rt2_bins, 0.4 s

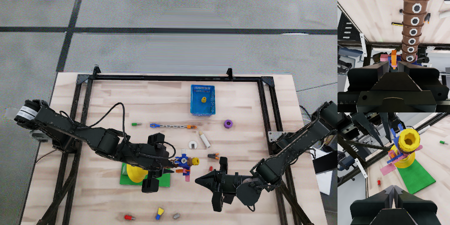R -167 -76 200, 11 93 -36, 84 -28 -46, 0. L -134 20 242, -11 -77 -63, 99 -9 -7, 15. Camera -296 25 1045, 42 0 -91, 1 -100 0

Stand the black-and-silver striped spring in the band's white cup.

0 122 129 121 127 159 122 255 128 133 132 128 128 128 209
